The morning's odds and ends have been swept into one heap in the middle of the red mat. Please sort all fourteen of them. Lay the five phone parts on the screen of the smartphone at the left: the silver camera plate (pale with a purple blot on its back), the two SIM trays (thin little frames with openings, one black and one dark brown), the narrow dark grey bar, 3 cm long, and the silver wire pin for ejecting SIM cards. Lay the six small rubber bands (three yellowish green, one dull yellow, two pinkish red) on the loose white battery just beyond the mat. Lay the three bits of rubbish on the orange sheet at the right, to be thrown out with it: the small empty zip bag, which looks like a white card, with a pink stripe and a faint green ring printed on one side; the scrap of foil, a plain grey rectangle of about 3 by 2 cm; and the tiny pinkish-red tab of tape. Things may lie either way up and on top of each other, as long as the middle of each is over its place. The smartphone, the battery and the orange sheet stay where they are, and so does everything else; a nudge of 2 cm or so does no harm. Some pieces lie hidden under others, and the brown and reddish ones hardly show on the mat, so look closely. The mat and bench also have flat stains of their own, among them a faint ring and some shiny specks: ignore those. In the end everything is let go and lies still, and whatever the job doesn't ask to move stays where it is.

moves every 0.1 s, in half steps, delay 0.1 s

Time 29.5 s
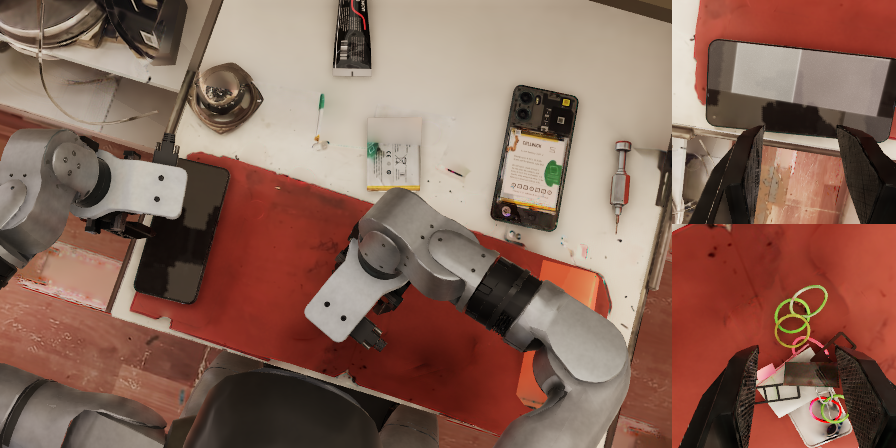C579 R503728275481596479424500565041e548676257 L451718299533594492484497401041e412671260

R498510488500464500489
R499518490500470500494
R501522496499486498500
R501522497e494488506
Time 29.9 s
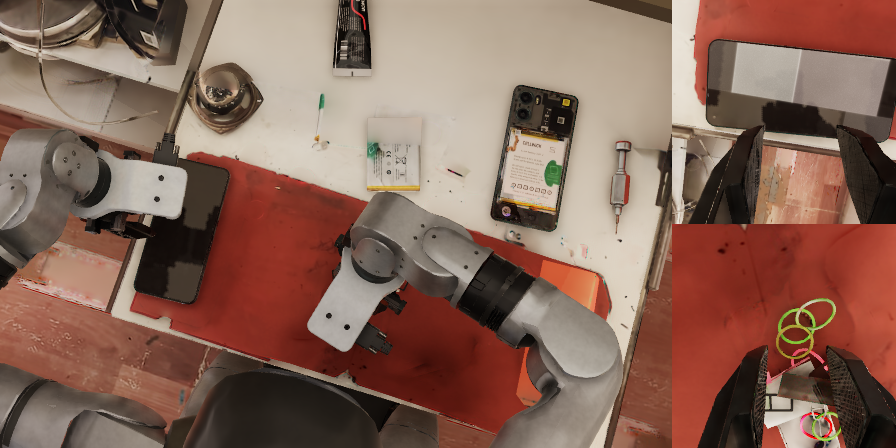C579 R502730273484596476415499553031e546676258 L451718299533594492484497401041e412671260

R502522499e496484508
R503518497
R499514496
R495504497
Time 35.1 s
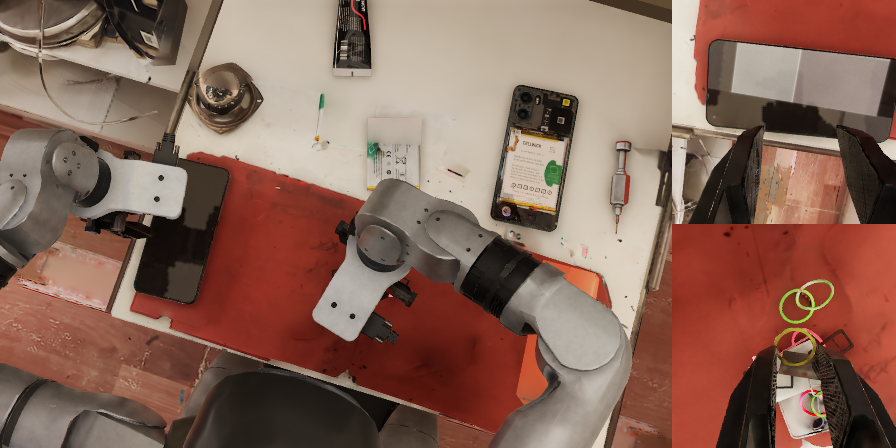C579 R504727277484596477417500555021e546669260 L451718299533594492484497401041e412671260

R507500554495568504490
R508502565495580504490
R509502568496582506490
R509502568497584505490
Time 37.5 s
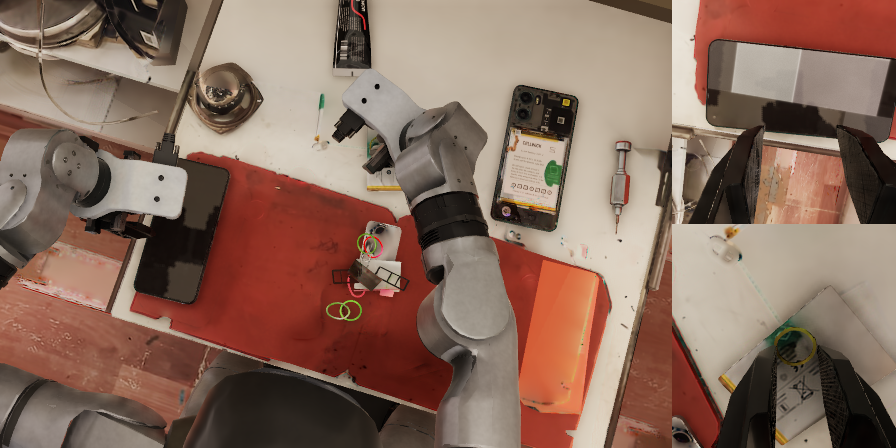C579 R511733320472593524567501574021e524675266 L451718299533594492484497401041e412671260

hold
hold
hold
hold
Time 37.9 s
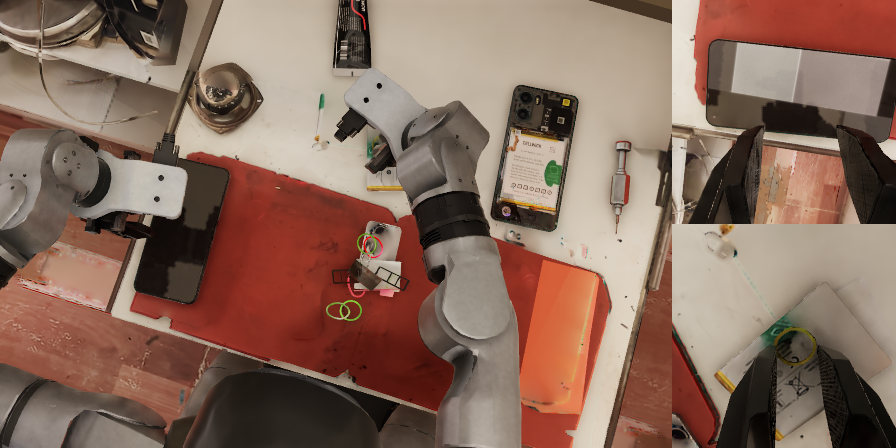C579 R512733320473593524567500575021e524675266 L451718299533594492484497401041e412671260

hold
R498496501500498500515
R498494501500498500515
R495474485500494500510
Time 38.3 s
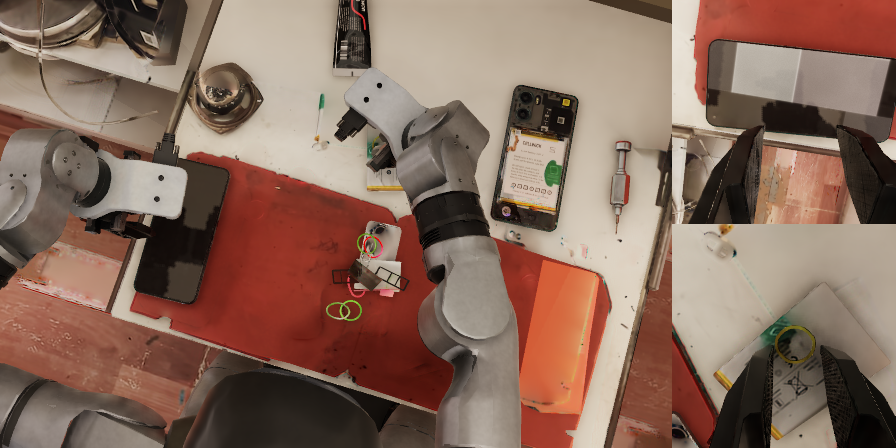C579 R512733320473593524566500575029e526674266 L451718299533594492484497401041e412671260

R493458471499490498500e570490490
R470466419497468499500
R441486374491450499500
R437494348492440496500
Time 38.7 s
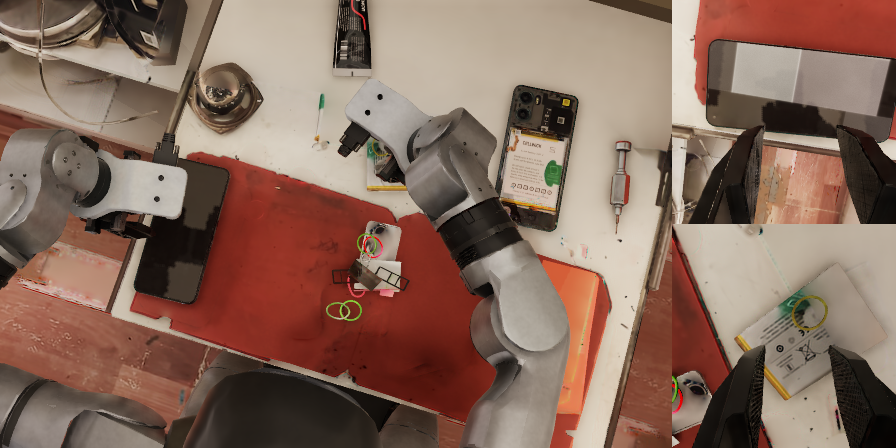C579 R512728312474594521558498581034e536674263 L451718299533594492484497401041e412671260

R433494343494436496500
R443498348495440497500
R451498358497444497500
R463498390497458497500
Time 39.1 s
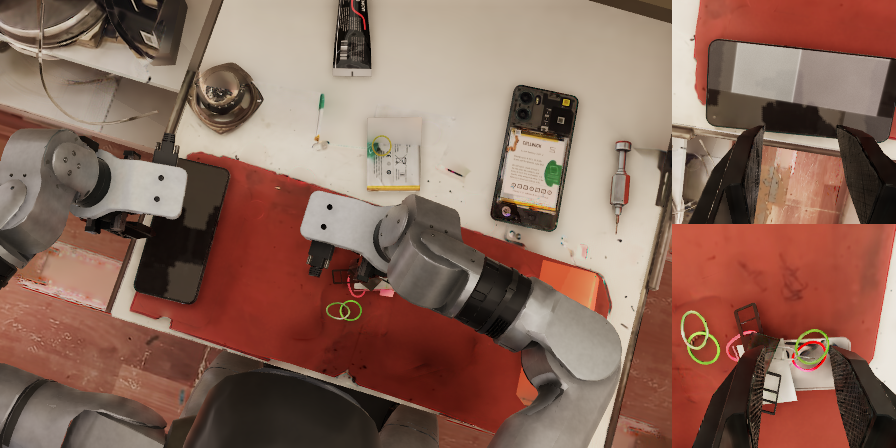C579 R503728286473596508525499597034e546676258 L451718299533594492484497401041e412671260

R474496418497470499500
R486496456498486501500
R491496480
R494496496
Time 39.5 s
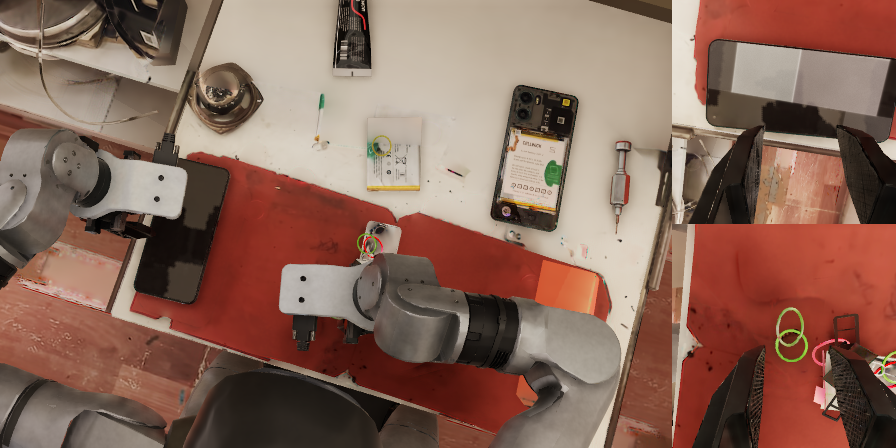C579 R499728273475597502507499600034e546677257 L451718299533594492484497401041e412671260

R493498498
R493498498
R493498498
R495496497
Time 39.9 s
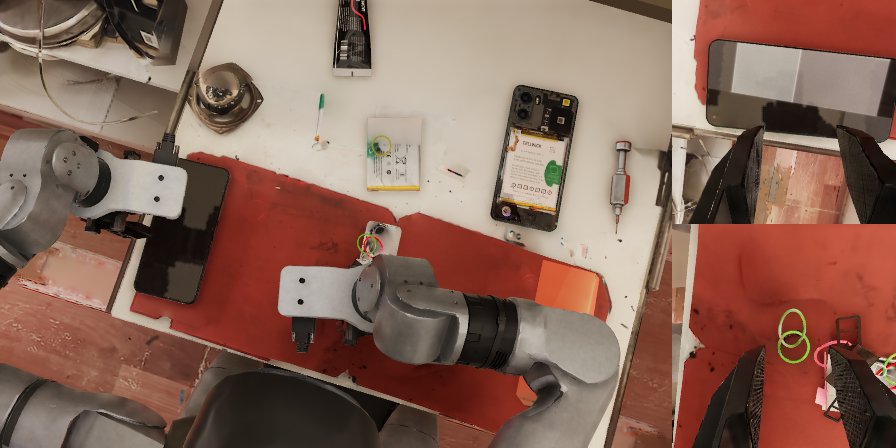C579 R499728273474597502507500600034e546678257 L451718299533594492484497401041e412671260

hold
hold
hold
hold
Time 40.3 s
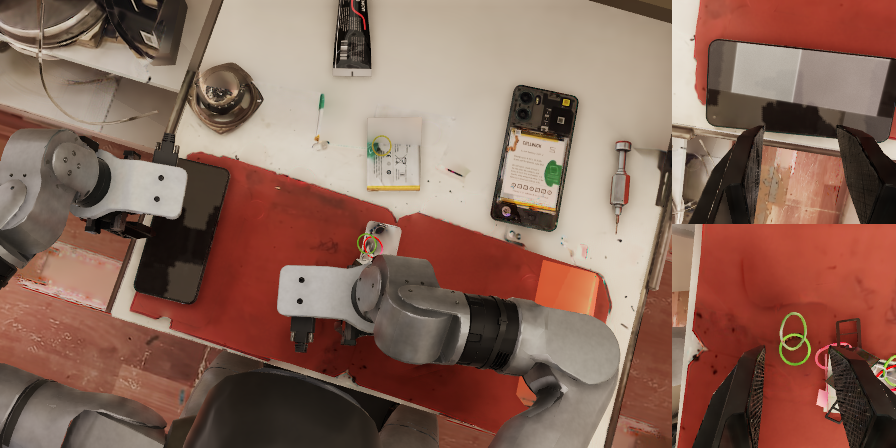C579 R498727273473596502508500600034e546679257 L451718299533594492484497401041e412671260

hold
R494518500500510500491
R487536500500520500491
R492538502500516500495
R504528511503510497500
R507518515505504496500
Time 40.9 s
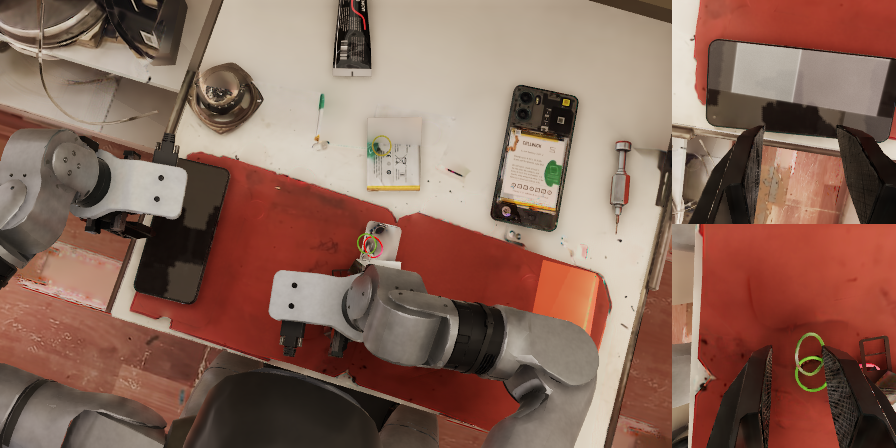C579 R496733272472596503516502599026e544684256 L451718299533594492484497401041e412671260

R502514508
R501508504e503490503
R501506504e503490503
R501504496
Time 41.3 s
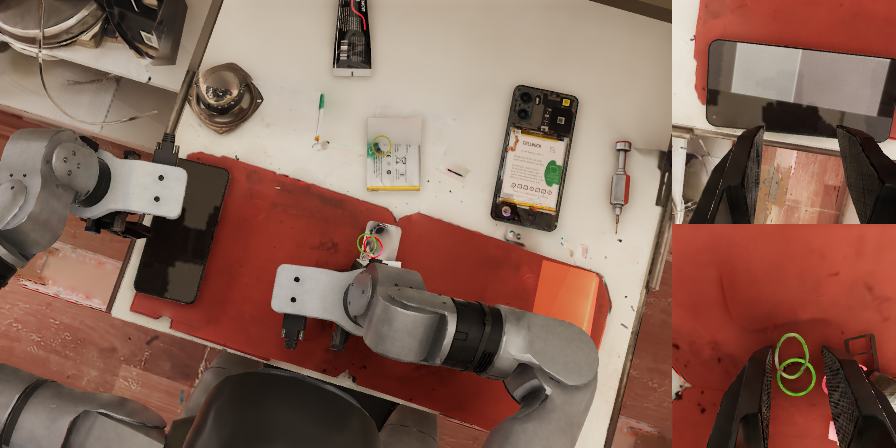C579 R496734273473596505516499599026e544684256 L451718299533594492484497401041e412671260

hold
hold
R502502499500500500483
R502502499500500500483
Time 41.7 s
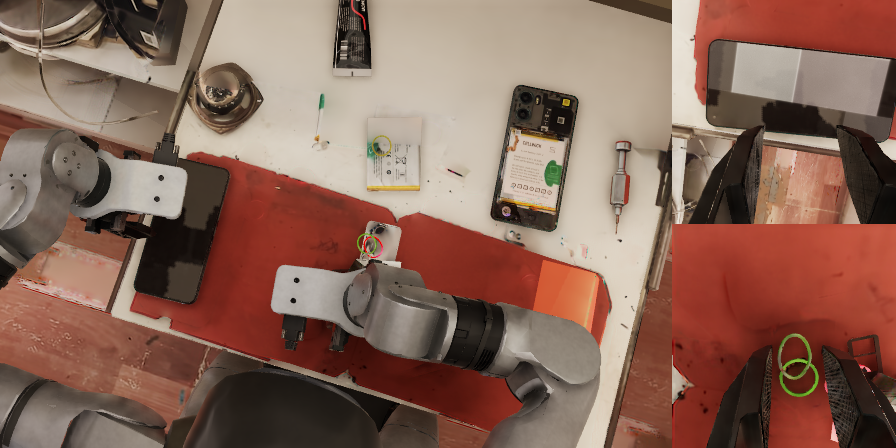C579 R496734273473596504516500599022e544684256 L451718299533594492484497401041e412671260

R503502501500500500491
R504502505
R504502505
R502502506
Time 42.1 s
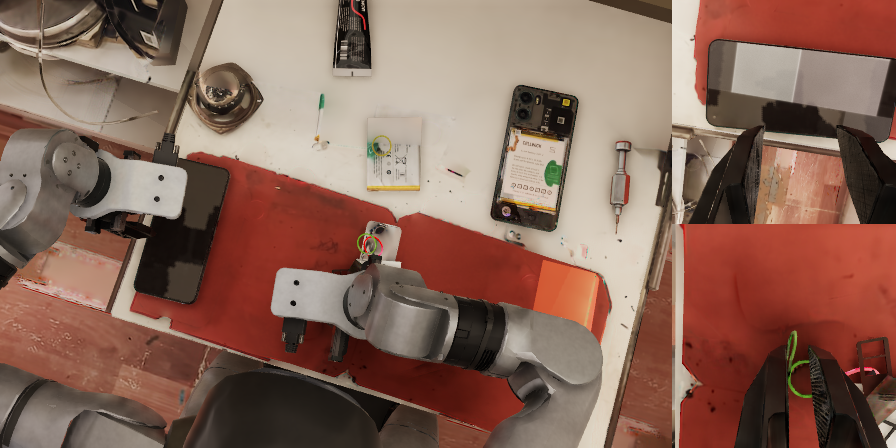C579 R496734272472596502515502599011e544683256 L451718299533594492484497401041e412671260

R504492505
R504482505
R508468504
R507456502
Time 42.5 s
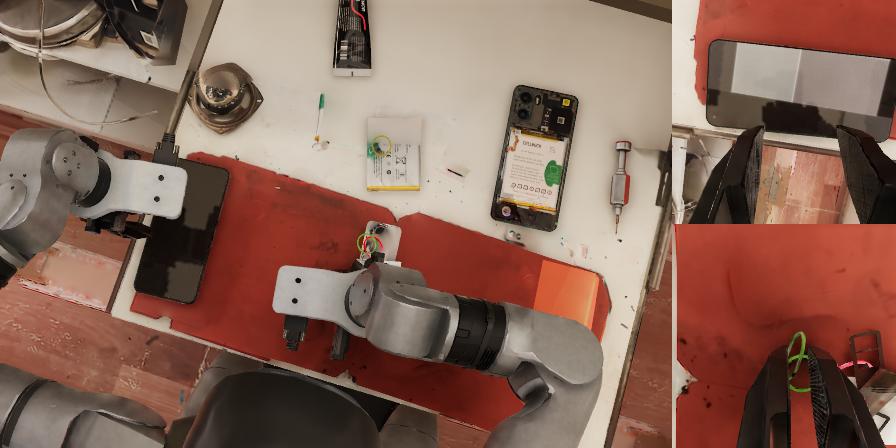C579 R497733273474596504516500599009e545683256 L451718299533594492484497401041e412671260

R508462499
R508472498
R503484497e508474504
R502490499e506478504
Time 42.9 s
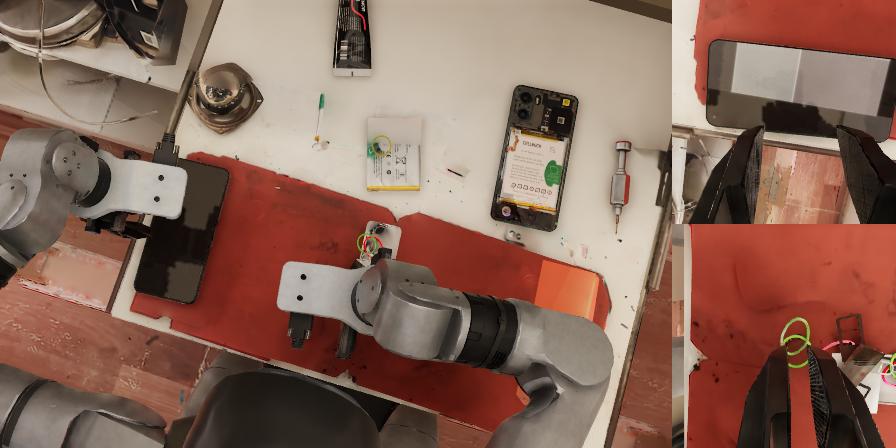C579 R499728273474596505516500599009e546680257 L451718299533594492484497401041e412671260

R497496497
hold
hold
hold
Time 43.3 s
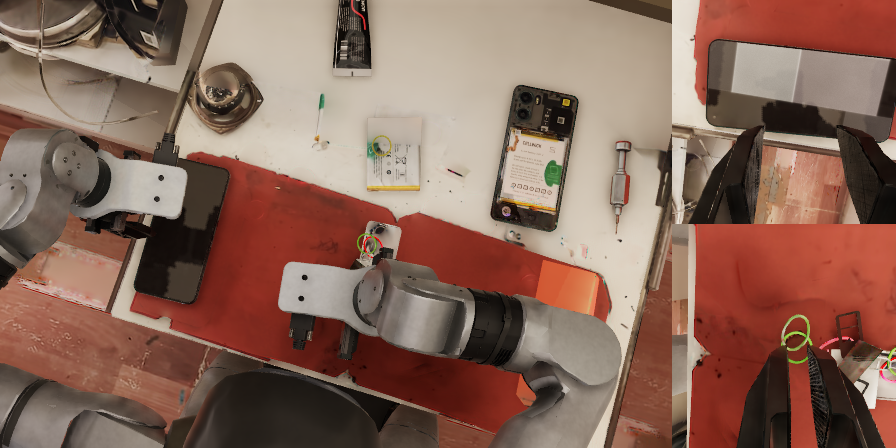C579 R499727273473596504516500599009e546678257 L451718299533594492484497401041e412671260

hold
hold
R497510503502522499519
R495520504502542499519
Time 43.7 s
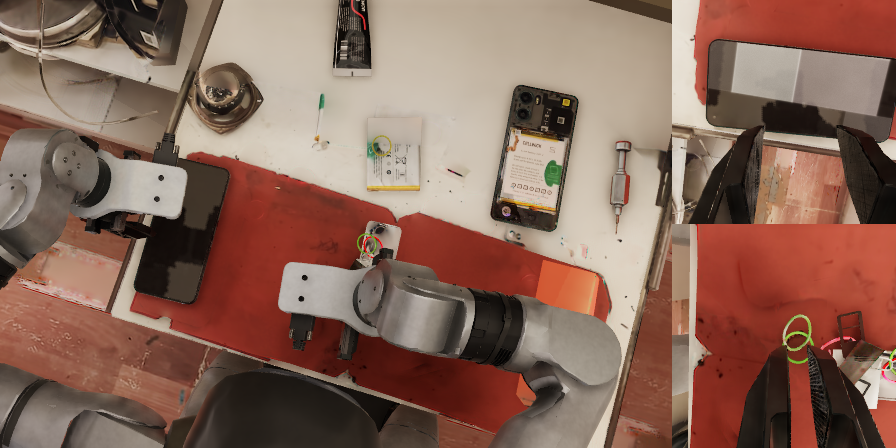C579 R499727273473596506518499598013e546678257 L451718299533594492484497401041e412671260

R499526496496534499510
R503522495494516500500
R502520499e508488499
R502524499e511482501
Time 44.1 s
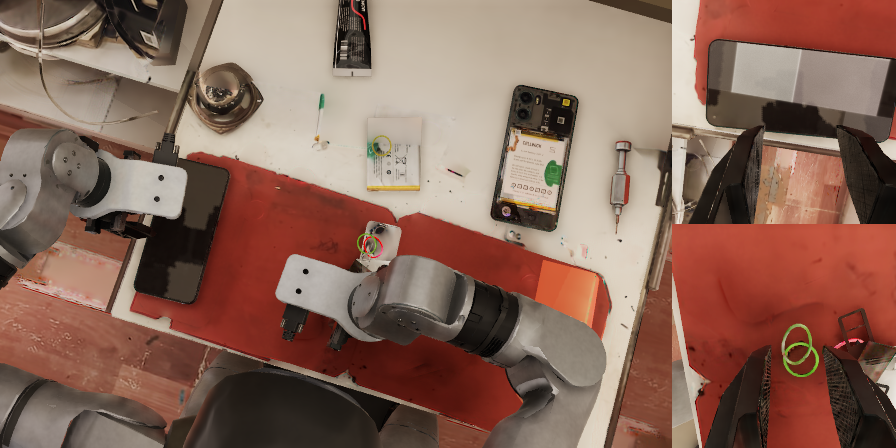C579 R498731273474596509533500594027e545682256 L451718299533594492484497401041e412671260

R502520499
R496516495
R501508502
R503504501e503490501
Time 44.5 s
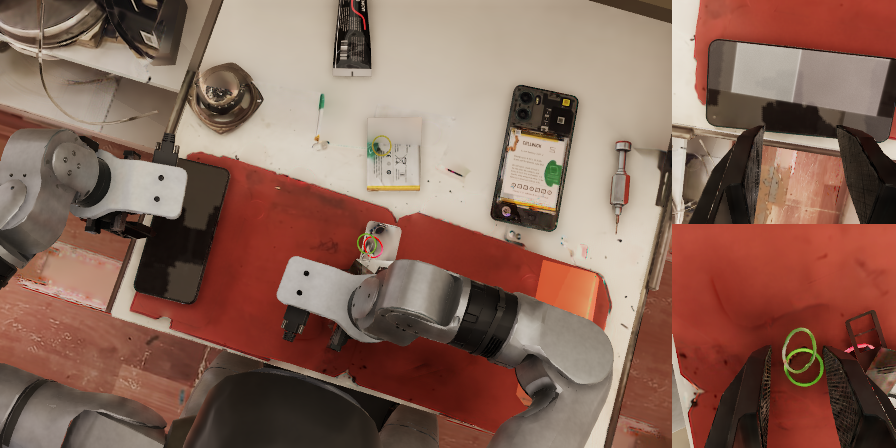C579 R498734273475596508534501594027e546680257 L451718299533594492484497401041e412671260

Re503490501
hold
R498502494
R499502496
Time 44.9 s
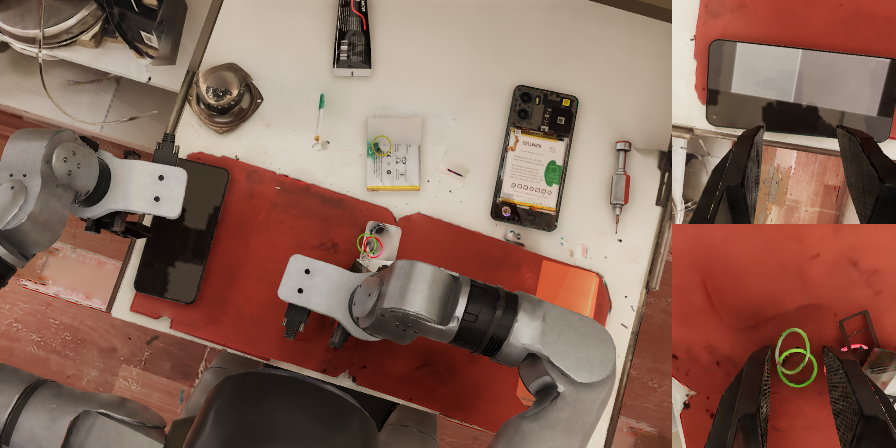C579 R498734274475596510534499594027e546679257 L451718299533594492484497401041e412671260

R499502496
hold
hold
hold
